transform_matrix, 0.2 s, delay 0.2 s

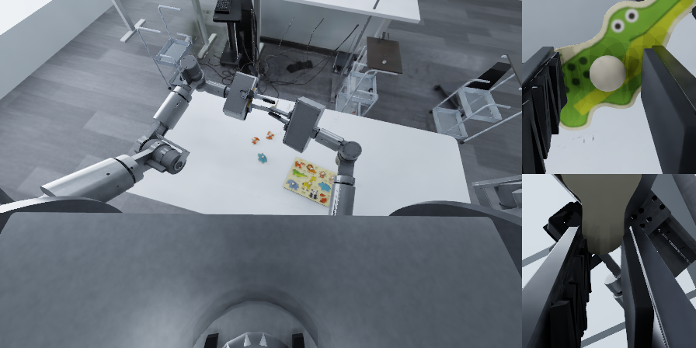R 514 -51 283, 60 79 -11, -39 17 -90, 11. L 562 -44 263, -32 -95 -3, -90 32 -30, 28. Base. Head 0 68. Camera 63 0 765, 39 -2 -92, 1 -100 2
right matrix: 0.700 -0.390 0.599 0.514 -0.583 0.173 0.794 -0.051 -0.413 -0.905 -0.106 0.283; gripper: 0.011
left matrix: -0.296 -0.900 -0.321 0.562 0.066 0.316 -0.946 -0.044 0.953 -0.301 -0.035 0.263; gripper: 0.028
base: 0.000 0.000 0.000
head: 0.000 1.184

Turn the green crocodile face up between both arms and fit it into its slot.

right matrix: 0.699 -0.390 0.599 0.515 -0.583 0.174 0.794 -0.051 -0.414 -0.904 -0.106 0.283; gripper: 0.040
left matrix: -0.295 -0.900 -0.321 0.561 0.065 0.316 -0.947 -0.045 0.953 -0.300 -0.035 0.262; gripper: 0.012
head: 0.000 1.183
